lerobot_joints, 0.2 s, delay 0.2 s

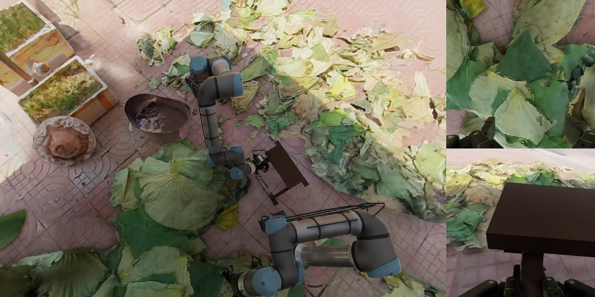R joints 164 -39 80 -106 -40 53, -156 156 178, -82 -6 -57, -12 99 7, 22. L joints 72 -126 111 -102 -81 -16, 379 614 617, 47 2 -88, -2 100 1, 87. Camera 295 418 1712, -14 -29 -95, -90 44 0
{"right_j1.pos": 164.5, "right_j2.pos": -38.7, "right_j3.pos": 80.5, "right_j4.pos": -105.7, "right_j5.pos": -39.9, "right_j6.pos": 53.1, "right_grip.pos": 25, "left_j1.pos": 72.4, "left_j2.pos": -125.6, "left_j3.pos": 111.4, "left_j4.pos": -102.4, "left_j5.pos": -80.7, "left_j6.pos": -16.2, "left_grip.pos": 100}

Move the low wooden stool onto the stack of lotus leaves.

{"right_j1.pos": 164.5, "right_j2.pos": -41.5, "right_j3.pos": 81.4, "right_j4.pos": -104.6, "right_j5.pos": -39.7, "right_j6.pos": 54.1, "right_grip.pos": 0, "left_j1.pos": 72.4, "left_j2.pos": -125.6, "left_j3.pos": 111.4, "left_j4.pos": -102.4, "left_j5.pos": -80.7, "left_j6.pos": -16.2, "left_grip.pos": 100}
